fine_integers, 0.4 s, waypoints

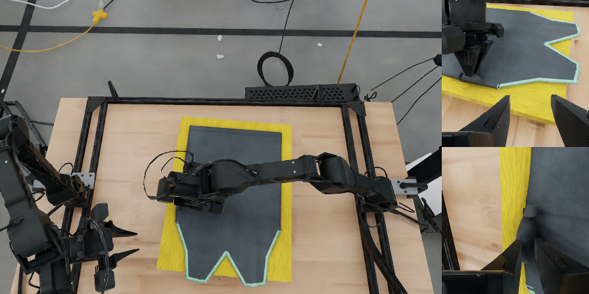R -34 123 125, 4 49 -87, -5 -87 -50, 10. L -165 218 227, 22 -81 -55, -97 -24 -3, 33. Camera -286 8 1040, 42 1 -91, 2 -100 0
-3450,12274,12543,-26206,867,-390,991,-16499,21783,22727,18403,-14696,10263,3258

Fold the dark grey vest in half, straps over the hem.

-3435,12044,13176,-26079,871,-356,0,-16497,21782,22719,18396,-14688,10286,3406
